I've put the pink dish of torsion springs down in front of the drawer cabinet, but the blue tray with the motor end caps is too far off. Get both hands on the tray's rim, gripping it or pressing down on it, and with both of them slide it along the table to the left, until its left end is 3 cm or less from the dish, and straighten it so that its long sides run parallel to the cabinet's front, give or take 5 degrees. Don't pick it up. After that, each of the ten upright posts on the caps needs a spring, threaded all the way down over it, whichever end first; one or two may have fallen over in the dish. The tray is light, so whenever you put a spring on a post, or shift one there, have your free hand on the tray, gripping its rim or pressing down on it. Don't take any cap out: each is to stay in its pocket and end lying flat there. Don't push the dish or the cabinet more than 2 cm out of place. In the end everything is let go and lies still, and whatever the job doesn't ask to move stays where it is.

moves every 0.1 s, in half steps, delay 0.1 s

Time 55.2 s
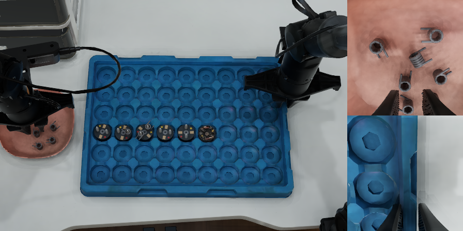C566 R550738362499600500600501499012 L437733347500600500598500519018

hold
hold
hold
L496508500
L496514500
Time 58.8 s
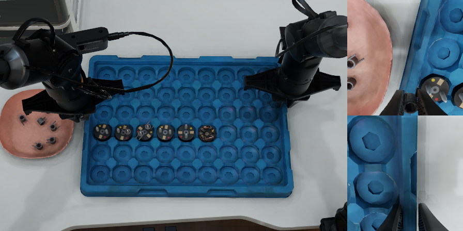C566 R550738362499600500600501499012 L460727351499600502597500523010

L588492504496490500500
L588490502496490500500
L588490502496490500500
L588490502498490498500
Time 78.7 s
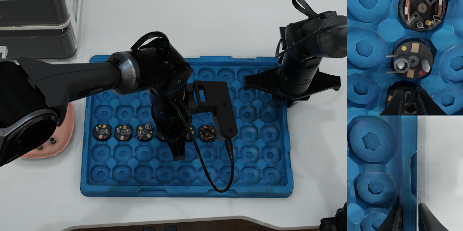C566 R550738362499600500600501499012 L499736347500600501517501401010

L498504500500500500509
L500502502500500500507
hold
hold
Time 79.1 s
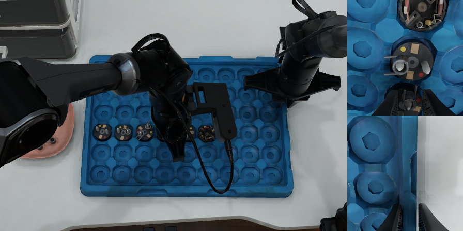C566 R550738362499600500600501499012 L498736346500600501516501401018

hold
L500482502
L498466502
L473456508500494496500
L451448515502486494500
L427458519503480492500
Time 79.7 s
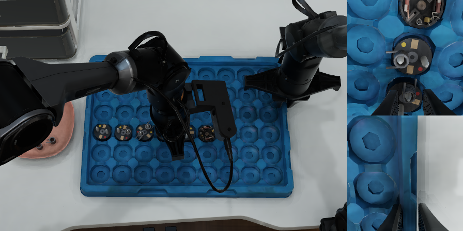C566 R550738362499600500600501499012 L497733347501600501518501402019

L412476520503476492500
L414486522505476490500
L416490524505476488500
L418492524505476488500
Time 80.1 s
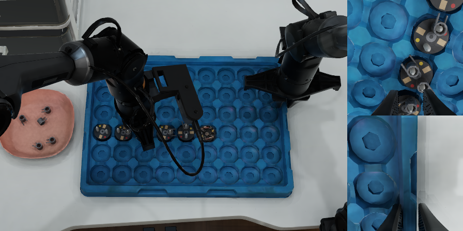C566 R550738362499600500600501499012 L483730349503600501532500405019

L418492526507476488500
L418492526507478488500
L416492526509478489500
L416492524509478491500
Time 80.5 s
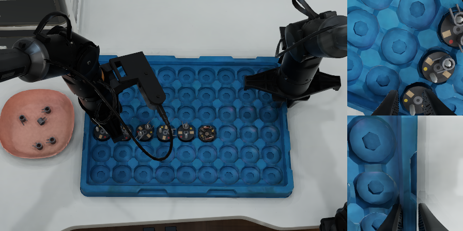C566 R550738362499600500600501499012 L469730352508600504545500411019

L416492524509478491500
L416492524509478491500
L420492523509478491500
L445492518507484492500
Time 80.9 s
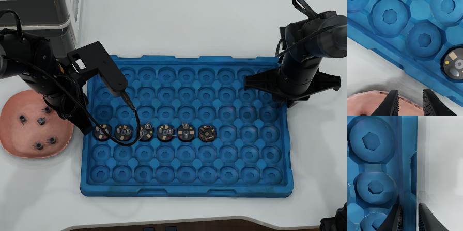C566 R550738362499600500600501499012 L455730356512599508557500418019

L455494515506488494500
L459498513506492496500
L459498511504492496500
L465498510504492496500
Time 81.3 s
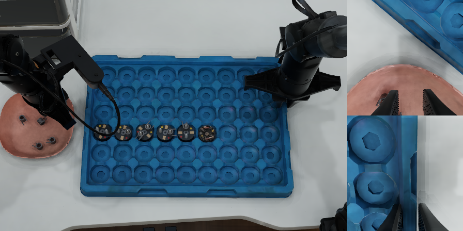C566 R550738362499600500600501499012 L447730357514598511563500422019

L478496506504496498500
L484500505
L488504503
L486508503
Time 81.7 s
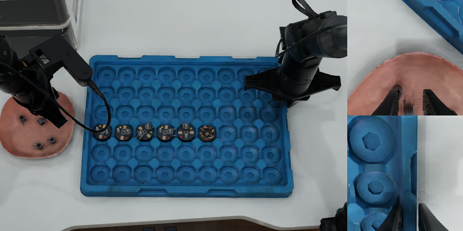C566 R550738362499600500600501499012 L443731358515598513565500424019

L486510503
L486514501
L488516499
L490512497
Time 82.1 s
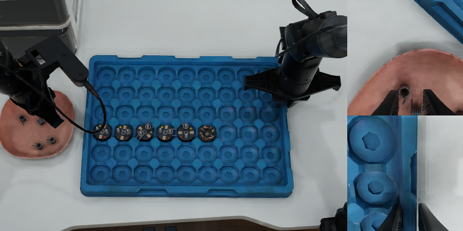C566 R550738362499600500600501499012 L442732359515598514565501424019

L494506498
L496504498
L496504498
L496504498
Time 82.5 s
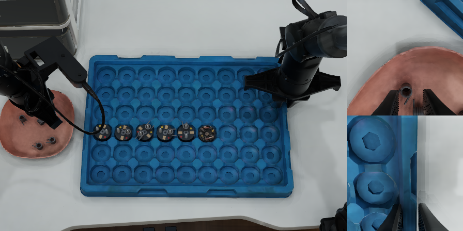C566 R550738362499600500600501499012 L441733359515598514565501424019

L496502498
hold
hold
hold
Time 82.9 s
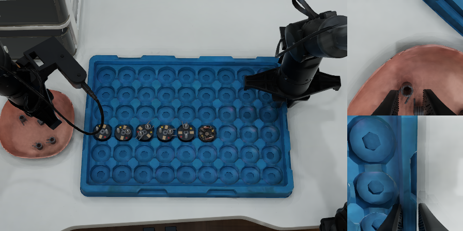C566 R550738362499600500600501499012 L441733359515598514565501424019

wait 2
L500506500500496500500
L500512502500494500500
L500518504500494500500
L502520506500494498500
L502514506
L502512504
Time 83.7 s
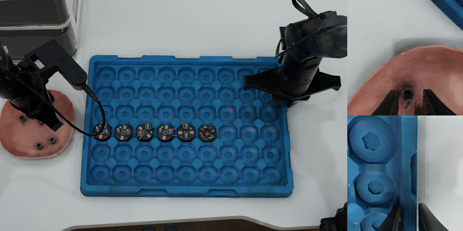C566 R550738362499600500600501499012 L441736359515598514567500426019

L502512504
L502510504
L502510504
L502510504
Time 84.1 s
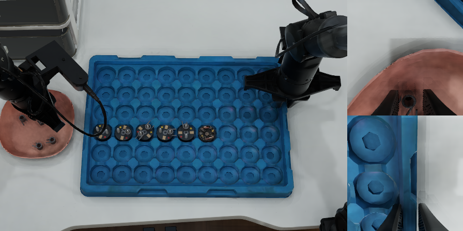C566 R550738362499600500600501499012 L441738359516598514568500426019

L502508504
L502504504
hold
hold
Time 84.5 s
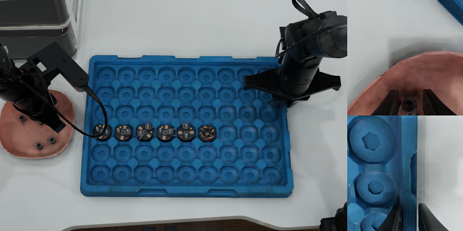C566 R550738362499600500600501499012 L441740359516598514568500426019

hold
L502498502502500500489
L502498502502500500489
L502498500500500500495
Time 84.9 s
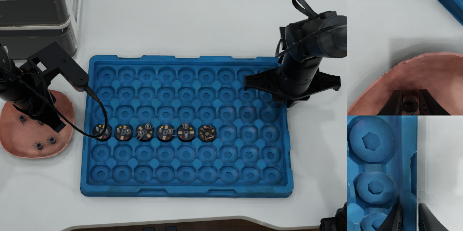C566 R550738362499600500600501499012 L441740360516598514568500426013

hold
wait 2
L502484498
L500470500
L508446499502508500500
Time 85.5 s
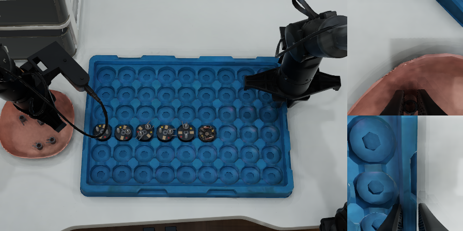C566 R550738362499600500600501499012 L441739360515598515568500426010

L518430497502514500500
L536434494502526500500
L547444491500536500500
L553464488500544500500
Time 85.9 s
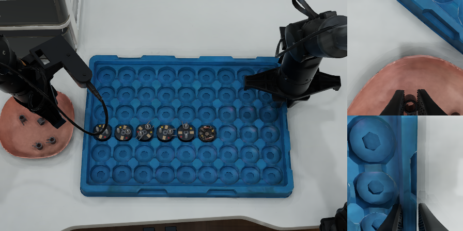C566 R550738362499600500600501499012 L444731359516598514562501422010

L555478486502548502500
L557486486502550500500
L559492488502550500500
L559496486500550500500
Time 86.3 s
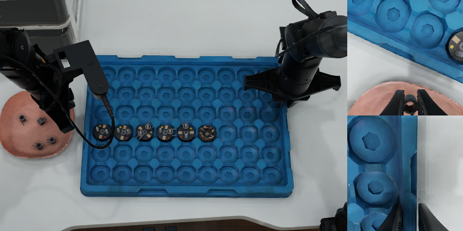C566 R550738362499600500600501499012 L454727356519598509538501408010

L559498484500550500500
L559498482498550500500
L559498484498548500500
L541498489498534500500
